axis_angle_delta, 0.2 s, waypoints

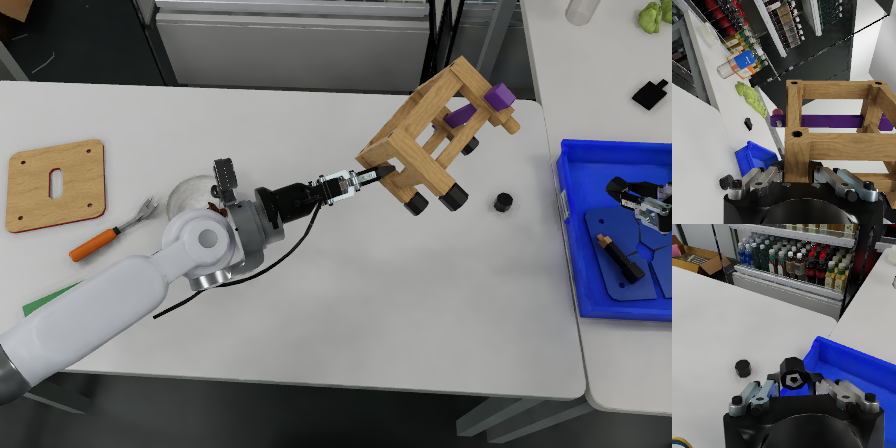R 640 -403 147, 64 48 -60, 58 -82 -4, 29. L 602 -26 220, 46 -88 -6, -39 -26 88, 24. Camera 167 14 896, 45 3 -89, 7 -100 0

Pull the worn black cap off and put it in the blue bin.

right position: 0.8 -2.2 -2.4; rotation: -0.60 0.62 -0.51 5.7; gripper: 0.0
left position: 0.0 0.0 0.0; gripper: 0.0
